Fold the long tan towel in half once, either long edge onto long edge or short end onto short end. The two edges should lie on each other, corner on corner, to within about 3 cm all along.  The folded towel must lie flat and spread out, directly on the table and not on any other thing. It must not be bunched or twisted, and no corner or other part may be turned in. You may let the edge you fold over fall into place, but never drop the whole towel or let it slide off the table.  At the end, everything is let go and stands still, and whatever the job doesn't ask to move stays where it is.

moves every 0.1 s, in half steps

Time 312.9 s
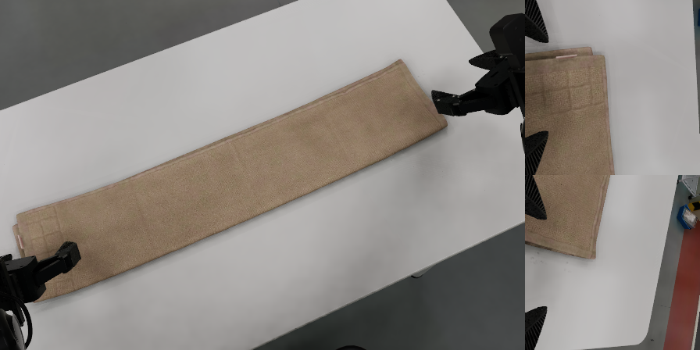C569 R580726389458572556577495563095e584645277 L402737313496581558598492519095e439654207

R484500496499486486494 L501488503493516508494
R470498493496470473494 L502474505486534513494
R451494490496456461485 L498458512482550520485
R446494487494448452487 L492454514480560525487
R433492484495440447479 L494456515477568531479
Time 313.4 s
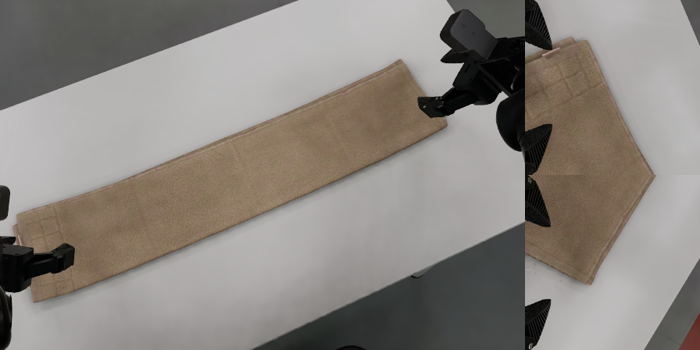C569 R571726386467586540548479585080e584644278 L404731314504589546598505481081e424647211

R431492485495436443485 L492458514475570534484
R429490489495436443479 L492464514473572533478
R426488490493436442485 L491470516474574531484
R431488490494438444481 L487476516474568531480
R433486493495442450487 L488482514475564530486
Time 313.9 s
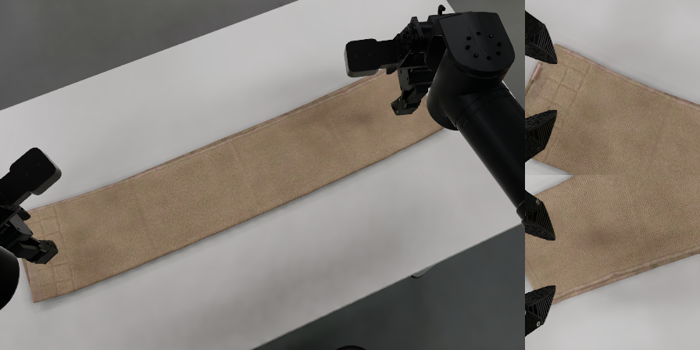C569 R555725382498597523483477596053e581641286 L404725316501598521564515425053e410634224

R446488496497452460485 L492488514480554524485
R454490498498460465490 L492492511485544519490
R476496498499478481494 L496496507492524511494
R487498500498494495500 L498496504498506504500
hold
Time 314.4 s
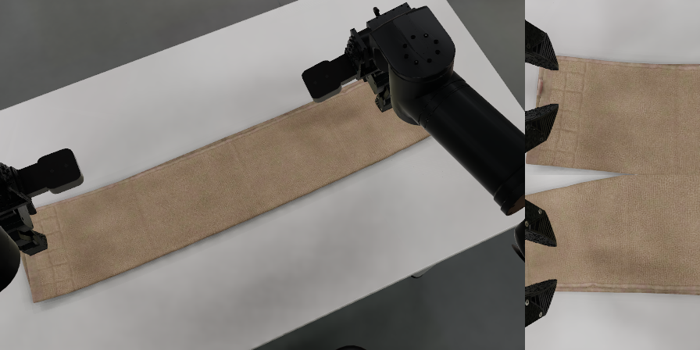C569 R548723381512597522459484590041e577639291 L403723318495599513541514410041e409629231

hold
hold
hold
R492512519505500503500 L489512517504500502500
R485526537509500505500 L481526535507500504500
R479532543509500505500 L480530546509500505500
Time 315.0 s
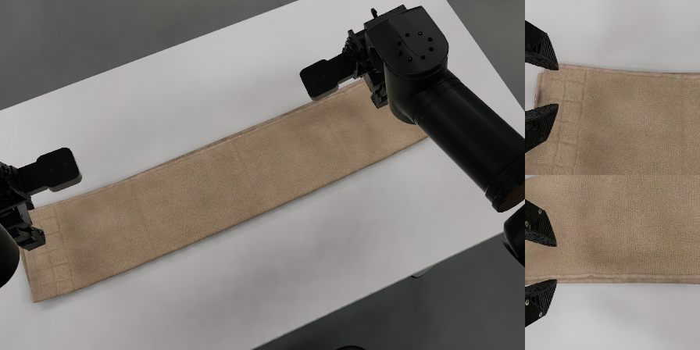C569 R546727385511596527459480589041e573638293 L401727322493598516541518411041e411629234

R475528546511500506500 L482528547509500505500
R480524537507500504495 L484526539505498503495
R485524528502500501495 L490524531500498500495
R488516523500500500491 L493516526500500500491
R487508520500500500494 L492508523502500501493
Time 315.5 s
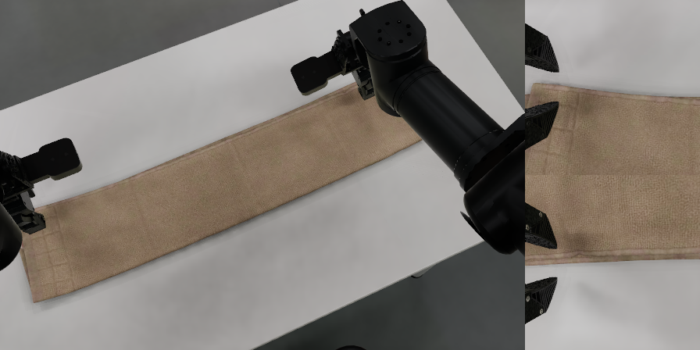C569 R543733393509595530460476588035e562634299 L397733330491598518542520411035e419629243

R489506517500500500491 L494508515500500500490
R492506511500500500493 L498506512500502500492
R495506504500500500491 L501508507500502500491
R498508499500500500494 L504510502500500500493
R501508494500500500487 L506508497502500501487
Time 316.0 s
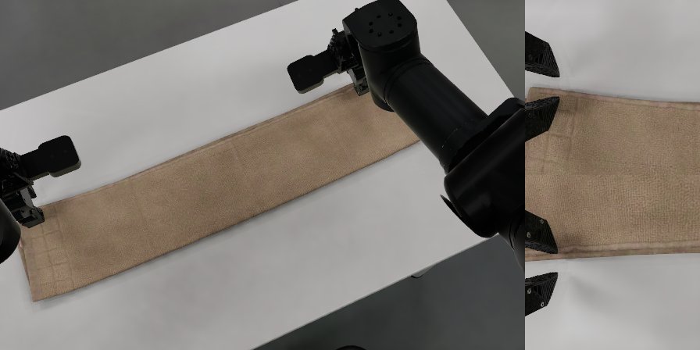C569 R542735394509595530460476588024e557631302 L396735331491598518542520411024e423628247

R504508488500500500489 L507510490502500501489
R504508488500500500479 L508510489500502500479
R504508493500500500484 L507508492498502499483
R503506495500500500491 L504508493498500499490
R501504494500500500492 L504508493498500499491
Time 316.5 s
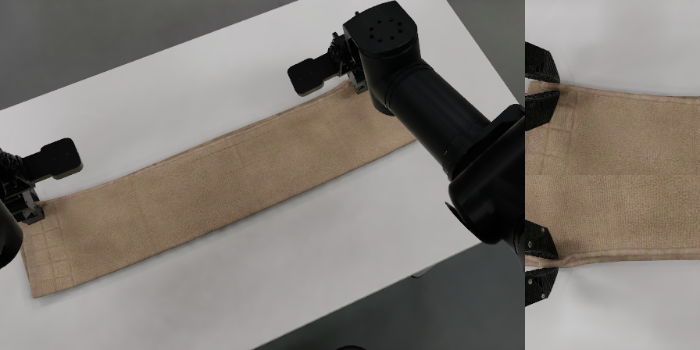C569 R542735394509595531460475588009e559633301 L397735331491598519541521411009e421629245

R501504494500500500492 L504508493498500499491
R503506495 L504508493498500499491
R502498496 L504500493
R501490498 L503492495
R500492500 L504496497
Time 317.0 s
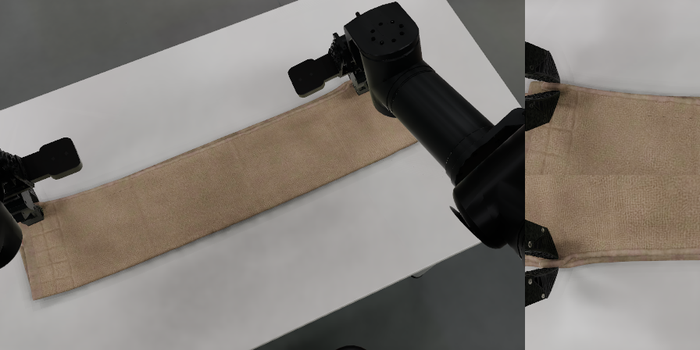C569 R542735393509595530460476588009e560634300 L397734330491598519542521411009e421629245

R498494504 L503500499
R498496504
R498496504
R498496504
R498496504
R499496502
hold
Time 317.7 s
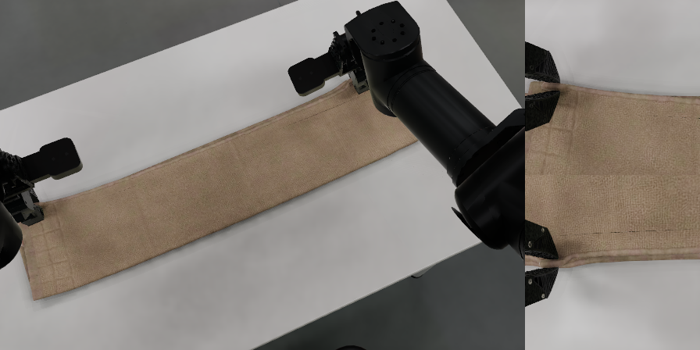C569 R542734393509595531460475588009e560634300 L397734330491598519541520411009e420629244

hold
R505474496507500504492 L501472494507500504491
R509446491514500508492 L500444487514500508491
R519432469524498511492 L512424470527502510491
R528426452531498514492 L520418454532502513491
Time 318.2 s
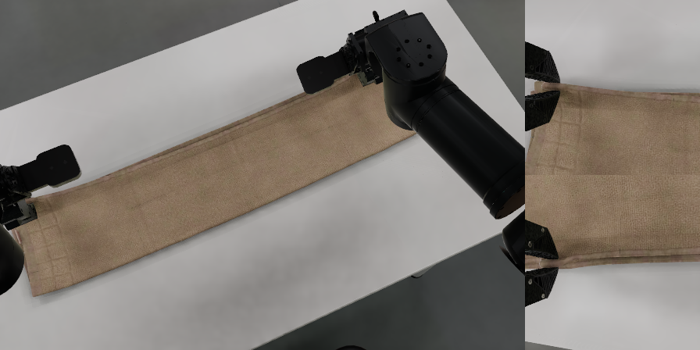C569 R543721391503590543462461584009e576640287 L398721327485594532540535415009e410631228

R541442424537498515492 L533436427537502515491
R549456408541500517492 L540452413541502520491
R554492391537500515492 L548492394536500517491
R556514387535500515492 L551514389535500515491
R553544394527500512492 L545542395527500512492
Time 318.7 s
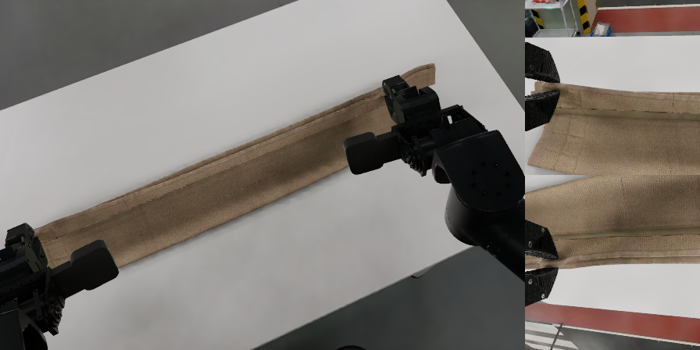C569 R551712374490569571470429564009e600644257 L406711311471573562531568434009e405636197

R545558404521502511492 L540558401521500511492
R534560425514502508492 L531560426516500509492
R525560441511502506492 L526560444509500505492
R515540467505500503492 L515542467
R510528478 L508528481
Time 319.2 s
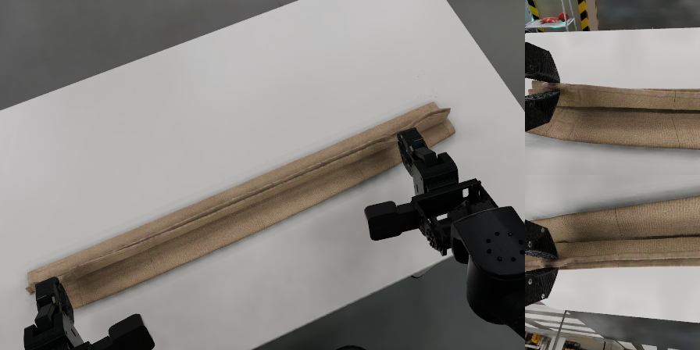C569 R559724358486557581476419553009e601643240 L413723295467562571525579444009e413640183

R502510492 L503510495
R501506494 L501504498
R499504497
R499502497
hold
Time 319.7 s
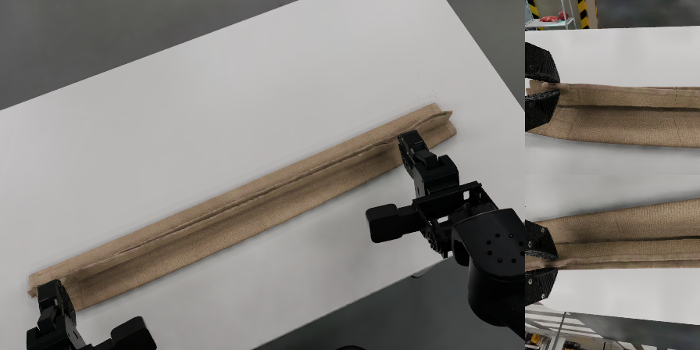C569 R559725358486557581476419553009e602643240 L414725294467562571526578443009e413640183

hold
hold
R497494496488500493516 L498494499489498494516
R497486496474500488516 L498486499479498489516
R493480512466498484530 L493482512466500484530
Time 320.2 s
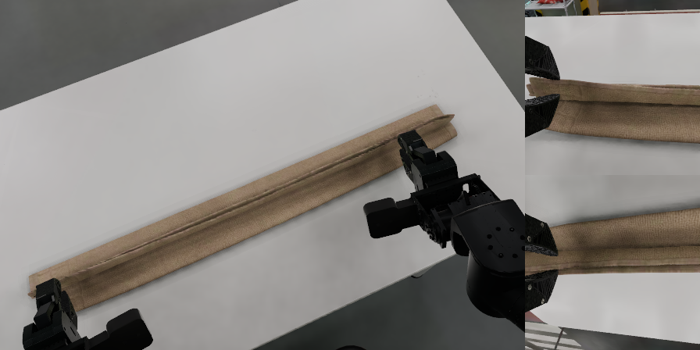C569 R559726355490570571471430565022e603642243 L415725292471573562531568434022e411639186

R492482527457498479523 L488486523458502482523
R489488533458498477522 L485488533459502483522
R489494533460498478513 L484496525459500483513
R499510511470500484507 L496508507471500487508
R505510498482500490500 L503512495484500491500
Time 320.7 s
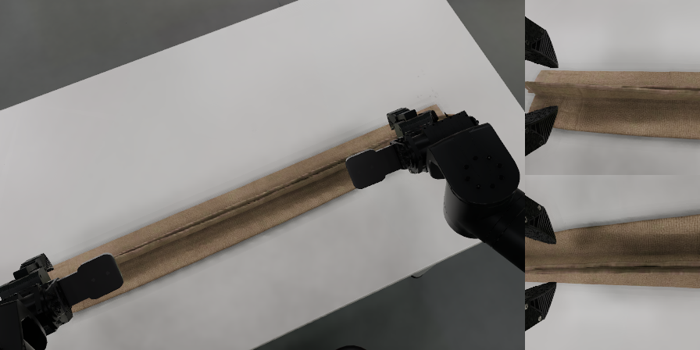C569 R559728357504591541462463585047e601643260 L413727294484593533540537416047e405635199

R518522467491500495500 L520524463491502495500
R525520454 L524522452
R530524441 L527526437
R530522444 L525526436
R530504448 L525508441
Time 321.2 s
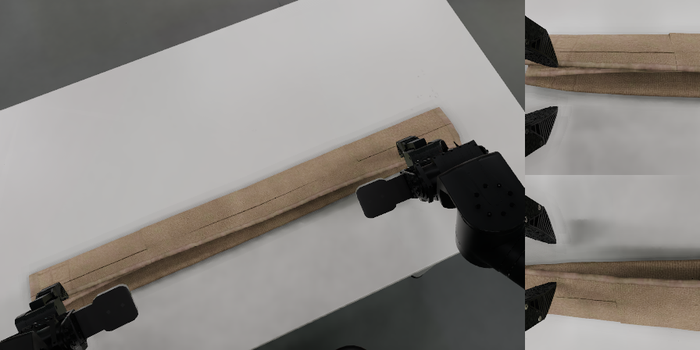C569 R564733345504592539461466586048e605641253 L419732283486594532540535415047e405635193

R529488450 L524490443
R526452457506500501500 L521454452505500503500
R523422462513500505500 L518426458511500506500
R519416474515498506500 L516420470512502507500
R516426479513500505500 L512428477512502507500
